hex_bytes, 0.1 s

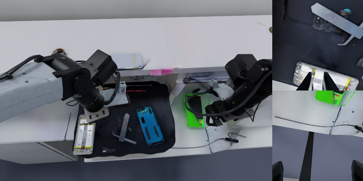R 301 468 201, 0 100 -1, 96 0 27, 82. L -101 458 217, 11 99 13, 33 9 -94, 14. Camera 570, 2 83 56, 100 -3 0

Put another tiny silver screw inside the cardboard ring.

8008008008008008002C88FC83E8D17D67D688ACD2
